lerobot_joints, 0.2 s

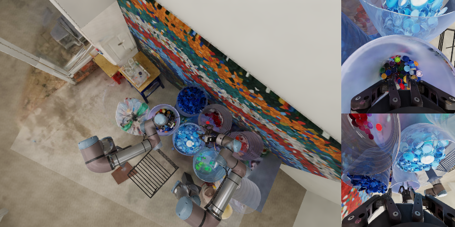R joints 80 -83 91 -88 -42 -103, 556 -151 356, 2 76 -65, -100 2 0, 59. L joints 50 -80 102 -118 -94 -125, 504 117 194, 3 -10 -99, -100 8 -4, 37. Camera 476 56 1569, 8 4 -100, 43 -90 0
{"right_j1.pos": 79.6, "right_j2.pos": -83.4, "right_j3.pos": 91.1, "right_j4.pos": -87.6, "right_j5.pos": -42.0, "right_j6.pos": -103.2, "right_grip.pos": 67, "left_j1.pos": 50.1, "left_j2.pos": -79.9, "left_j3.pos": 102.3, "left_j4.pos": -117.6, "left_j5.pos": -93.8, "left_j6.pos": -124.6, "left_grip.pos": 42}

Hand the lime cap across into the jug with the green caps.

{"right_j1.pos": 80.4, "right_j2.pos": -82.9, "right_j3.pos": 90.7, "right_j4.pos": -87.0, "right_j5.pos": -41.4, "right_j6.pos": -104.2, "right_grip.pos": 67, "left_j1.pos": 50.5, "left_j2.pos": -80.0, "left_j3.pos": 107.6, "left_j4.pos": -127.2, "left_j5.pos": -96.5, "left_j6.pos": -132.1, "left_grip.pos": 42}
